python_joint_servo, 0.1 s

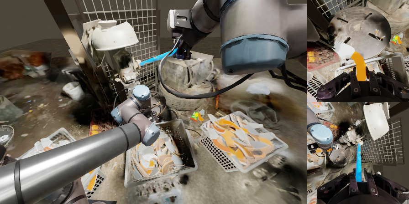R joints 97 -101 83 -121 -80 -269, 530 -64 883, 73 25 -64, 64 8 76, 31. L joints 47 -88 114 -126 -79 137, 498 89 449, 25 2 -97, 2 -100 -2, 35. Camera 76 5 1016, 72 5 -69, 5 -100 -3
right.servo_j([1.692, -1.769, 1.445, -2.119, -1.400, -4.702])
right.gripper.move(0.031)
left.servo_j([0.816, -1.533, 1.990, -2.203, -1.378, 2.397])
left.gripper.move(0.035)

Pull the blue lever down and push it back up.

right.servo_j([1.726, -1.685, 1.262, -1.942, -1.455, -4.711])
left.gripper.move(0.000)
